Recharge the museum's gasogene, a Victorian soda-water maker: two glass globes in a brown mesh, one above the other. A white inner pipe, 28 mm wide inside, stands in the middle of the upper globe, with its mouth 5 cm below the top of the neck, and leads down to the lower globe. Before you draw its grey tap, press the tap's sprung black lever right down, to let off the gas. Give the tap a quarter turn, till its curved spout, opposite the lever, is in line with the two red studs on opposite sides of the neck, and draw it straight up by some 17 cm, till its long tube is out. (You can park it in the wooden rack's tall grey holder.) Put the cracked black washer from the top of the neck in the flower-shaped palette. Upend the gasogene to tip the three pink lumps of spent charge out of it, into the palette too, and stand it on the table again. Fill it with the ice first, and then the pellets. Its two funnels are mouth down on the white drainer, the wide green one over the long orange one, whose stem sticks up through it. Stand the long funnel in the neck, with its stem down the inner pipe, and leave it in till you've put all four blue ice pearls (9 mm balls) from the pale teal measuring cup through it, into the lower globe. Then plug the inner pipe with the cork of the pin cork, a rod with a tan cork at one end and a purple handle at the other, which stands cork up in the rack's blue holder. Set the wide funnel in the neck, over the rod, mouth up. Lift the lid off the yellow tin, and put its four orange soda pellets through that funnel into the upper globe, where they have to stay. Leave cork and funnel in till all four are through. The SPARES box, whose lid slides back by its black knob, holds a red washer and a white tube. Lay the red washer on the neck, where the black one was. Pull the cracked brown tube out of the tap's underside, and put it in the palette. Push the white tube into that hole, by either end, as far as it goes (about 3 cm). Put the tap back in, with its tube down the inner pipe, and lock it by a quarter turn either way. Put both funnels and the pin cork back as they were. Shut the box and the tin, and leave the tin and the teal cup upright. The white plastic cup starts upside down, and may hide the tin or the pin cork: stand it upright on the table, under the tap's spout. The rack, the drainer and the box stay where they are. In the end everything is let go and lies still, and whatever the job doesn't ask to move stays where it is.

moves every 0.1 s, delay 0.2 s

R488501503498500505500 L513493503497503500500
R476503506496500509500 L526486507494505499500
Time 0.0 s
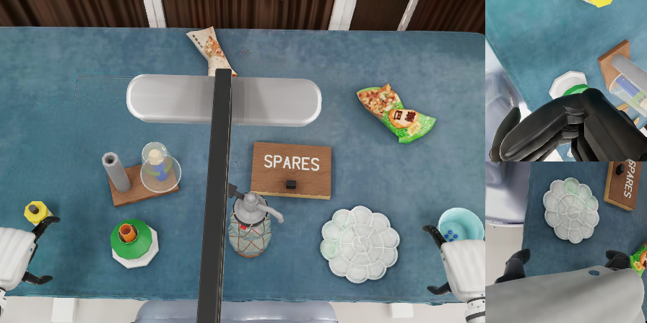C566 R590769319464587534491460591105e616691250 L407766324549582530515458590104e374690257

R471503507496499511500 L530483509494507499500
R470503507496499511492 L529484509494506499494
R470503508495500511493 L530484511494506500494
R469503508495500511500 L530483512494506500500
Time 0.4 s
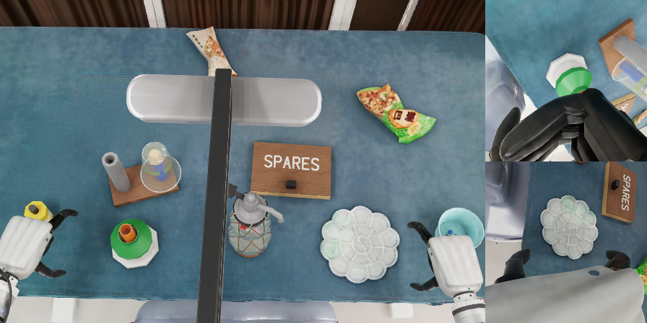C566 R581770321453583530495464593104e616692253 L417762326552583520521465591103e374682261

R468503508496500511492 L530483513494506500490
R466503508496500512491 L529484513495506500490
R467503509495499512500 L529485514495506500500
R467504509495499511493 L529486514495505500490
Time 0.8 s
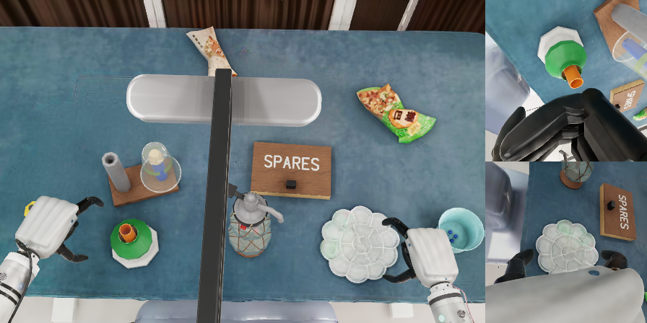C566 R568771325440576525500469595093e615696257 L429755331553584509528473592091e377672268

R466503509496500510492 L530485515496505500489
R464503508495500511500 L530485514495505501500
R465503509495499511493 L531485514496505501491
R465503509496499511493 L532484513496505501490
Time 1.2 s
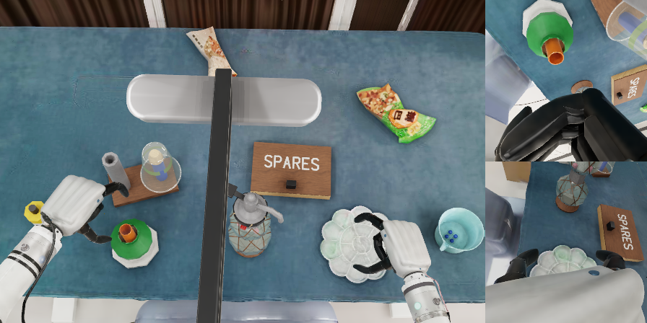C566 R555772328429567520504476597082e613701261 L441749336554584499535479591079e381664275

R465503509496500511500 L531485512496504501500
R466504508495500511493 L532484510497504501490
R466503509495499511492 L533485507496504501490
R466503509495499511500 L534485507496504501500
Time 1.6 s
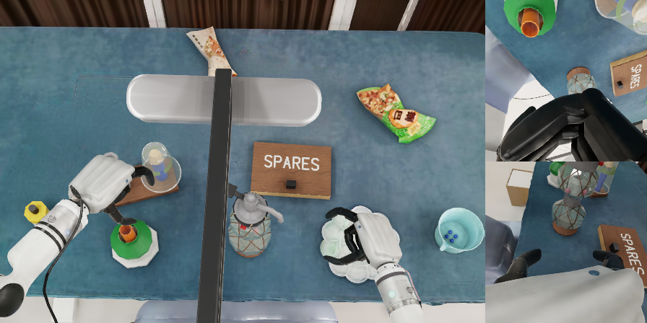C566 R541774332419556515507483598072e609707266 L454743341552585491540485590066e388656282

R468503508496500511500 L534485504497503501490
R469504507495500511500 L535485501497503501489
R471504507495499510500 L533486499497503501500
R474504506496499511500 L531486498498503501500
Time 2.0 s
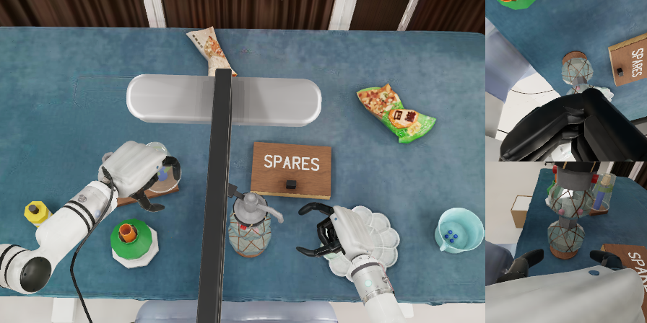C566 R527775336410543512508491599066e604714271 L467738343550585484544491589050e396650287

R478504504496500510500 L529489495497502501500
R482503502496499508500 L525492494498501501500
R487502503497499506500 L518494495499501501500
R494502502 L514498496498501502500
